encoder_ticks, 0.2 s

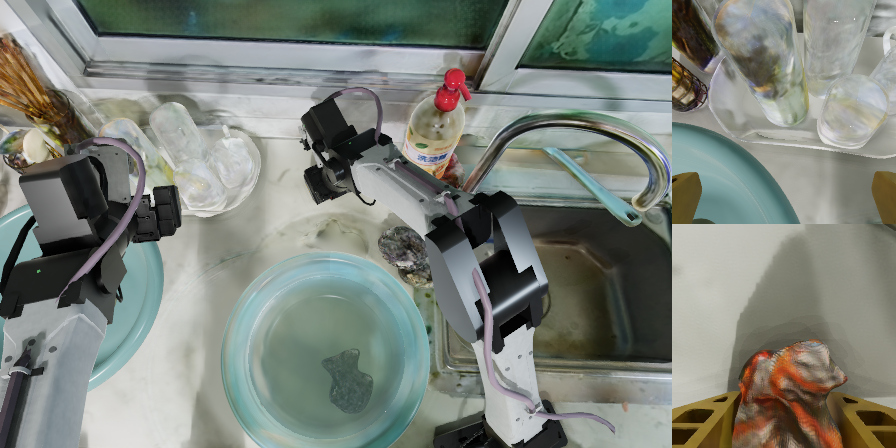R joints 14 131 98 -37 2 3, 504 -107 18, 36 6 -93, 18 -98 1, 41. L joints -5 97 79 -26 -2 7, 475 201 192, 71 -1 -70, -14 -98 -12, 86. Camera 140 0 754, 35 -12 -93, -29 -96 1
2209,3534,3168,1631,2073,2083,41,1995,3153,2941,1753,2028,2129,86

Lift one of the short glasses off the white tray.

2208,3534,3160,1633,2072,2084,0,1940,3232,2974,1766,2055,2088,85
